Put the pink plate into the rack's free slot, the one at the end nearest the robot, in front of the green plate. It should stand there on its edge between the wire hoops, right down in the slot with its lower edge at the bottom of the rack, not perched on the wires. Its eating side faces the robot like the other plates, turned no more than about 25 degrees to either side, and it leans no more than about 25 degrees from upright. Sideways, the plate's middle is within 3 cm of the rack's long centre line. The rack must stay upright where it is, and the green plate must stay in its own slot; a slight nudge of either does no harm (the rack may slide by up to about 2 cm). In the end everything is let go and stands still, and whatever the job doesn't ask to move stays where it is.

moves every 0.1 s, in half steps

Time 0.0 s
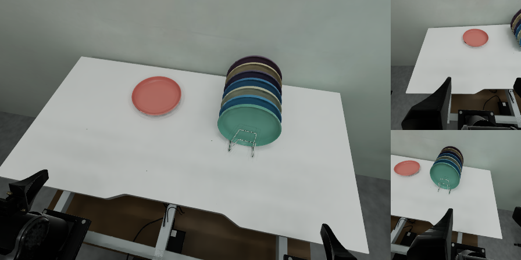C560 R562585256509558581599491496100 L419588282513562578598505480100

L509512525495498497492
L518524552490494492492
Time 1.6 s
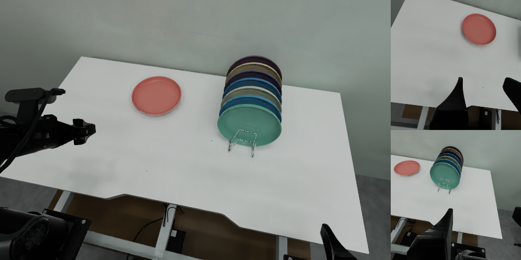C560 R562585256509558581599491496100 L430608316517580558598483495065

L516518566494492489500
L514520566492492487489
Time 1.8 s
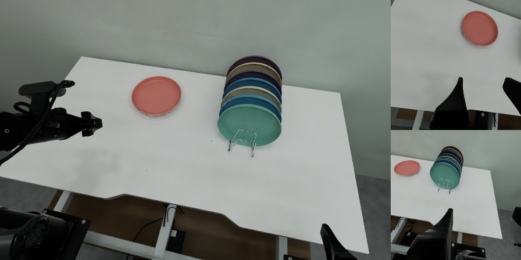C560 R562585256509558581599491496100 L431611321518582555598480498063

L513528571489490486489
L515532583487490484494
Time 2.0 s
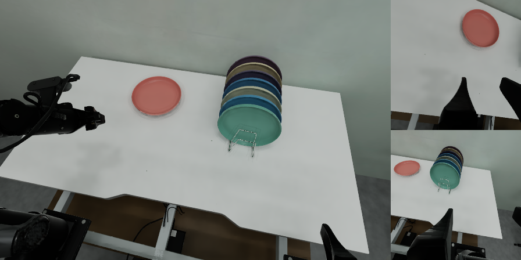C560 R562585256509558581599491496100 L432614326520584551597476501055

L510526565490490488500
L508526566490490488488
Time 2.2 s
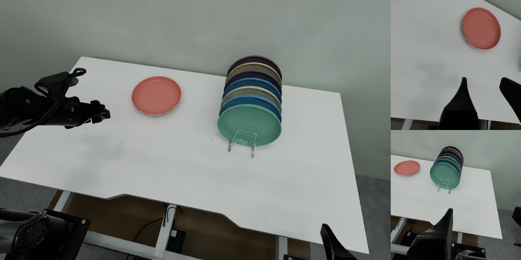C560 R562585256509558581599491496100 L433616331521585548596473505052

L509532570487490486489
L509540580483488485494
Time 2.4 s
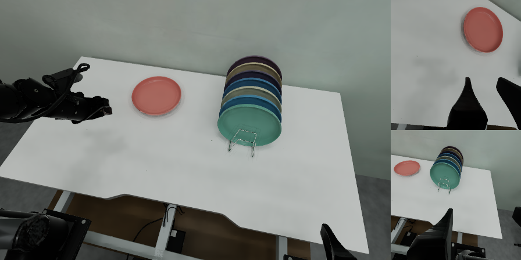C560 R562585256509558581599491496100 L434619337523586545595470509044

L507530560488492488500
L507532558485492486487
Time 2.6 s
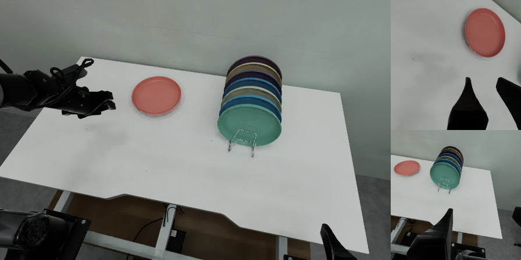C560 R562585256509558581599491496100 L434622342524587542594468513040

L509538559481492485488
L509546570476488482494
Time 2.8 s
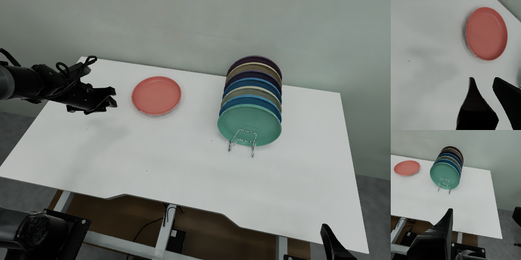C560 R562585256509558581599491496100 L435626348526589538592465517032

L508534551483490485500
L506536552481488485500
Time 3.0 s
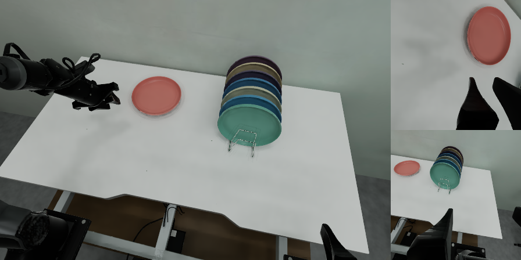C560 R562585256509558581599491496100 L435629352528589535591463521032

L504540556479488484500
L503542560476486482500
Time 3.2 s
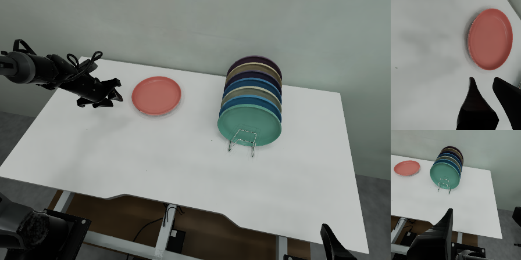C560 R562585256509558581599491496100 L435633358531590531588460526032

L500534543481490485500
L498528533483492487500
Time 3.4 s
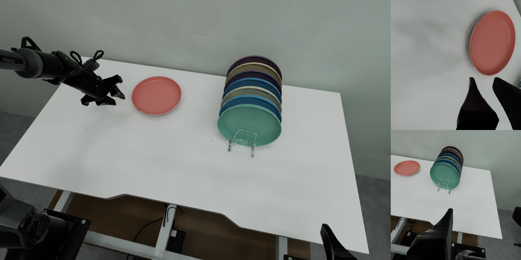C560 R562585256509558581599491496100 L435636362534590527585458532032

L499526529486494488500
L499524527486496490500
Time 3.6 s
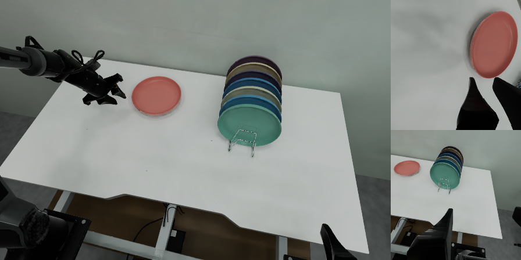C560 R562585256509558581599491496100 L435638364536590525584457534032

L498520523488496492500
L499516518491496494500
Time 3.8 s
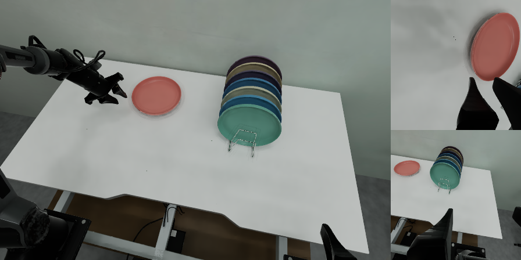C560 R562585256509558581599491496100 L435640366537590523582457537032

L499512514491496494500
L499512514493496493500
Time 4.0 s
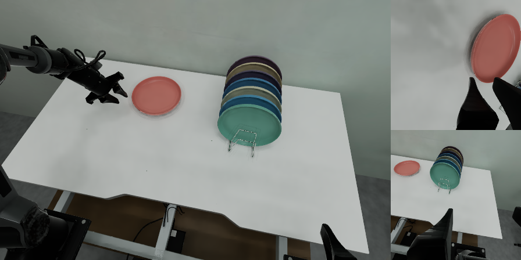C560 R562585256509558581599491496100 L435641367538590522581456538032

L498512513493498495500
L498512513493498495500
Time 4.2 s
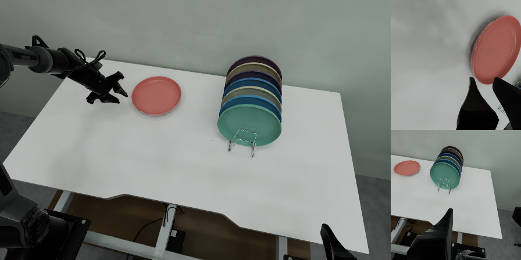C560 R562585256509558581599491496100 L435642368539590520581456540032

L498508511493498495500
L499504506495498497500
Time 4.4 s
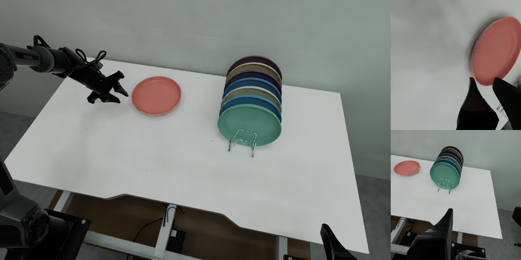C560 R562585256509558581599491496100 L435643369540590520580455541032

hold
hold
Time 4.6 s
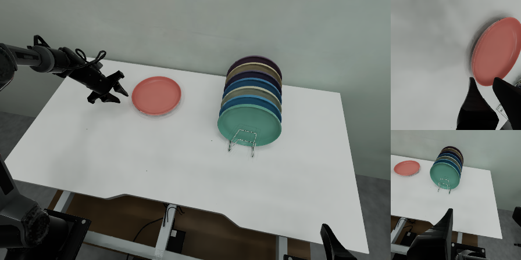C560 R562585256509558581599491496100 L435643369540590519579455541032

hold
L508528511
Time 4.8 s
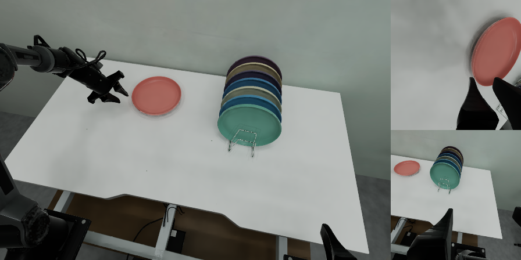C560 R562585256509558581599491496100 L435643370540590519579455541032

L517550517
L520560521
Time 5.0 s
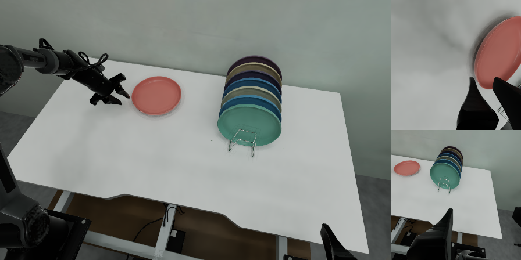C560 R562585256509558581599491496100 L435648370540590517579456543032

L519538517
L520528519
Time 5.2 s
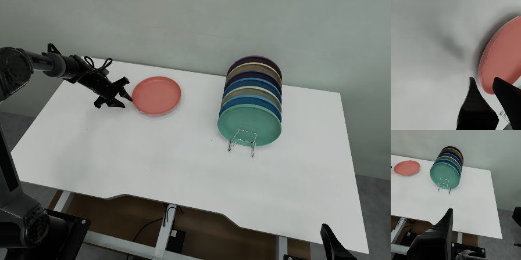C560 R562585256509558581599491496100 L437652371540590516579457543032

L522524518
L521528516
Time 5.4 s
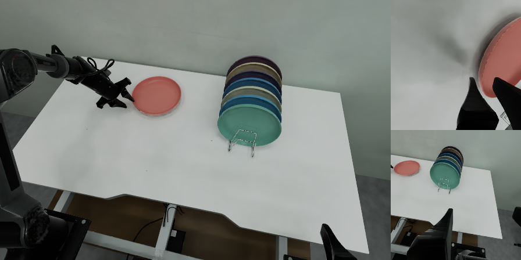C560 R562585256509558581599491496100 L437653372540590517579456543032

L517518513
L514514512504500499493
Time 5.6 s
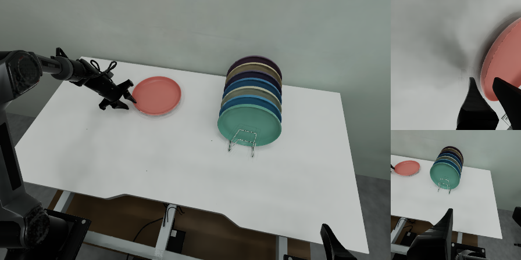C560 R562585256509558581599491496100 L439656372540590516579457543030

L512512512504500499493
L514514512
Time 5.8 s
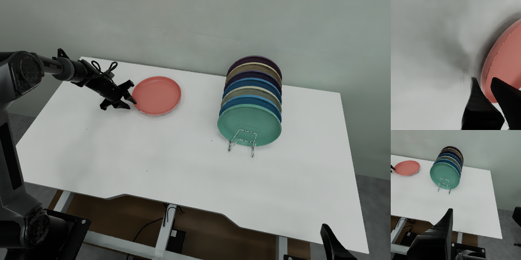C560 R562585256509558581599491496100 L439657372541590517579456543025

L514512512
L514512512504500499494
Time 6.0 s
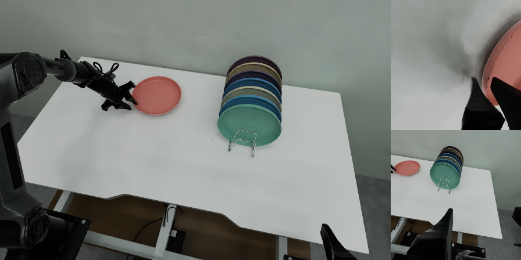C560 R562585256509558581599491496100 L440659373541590517579456543024

L514512512504500499494
L512508510
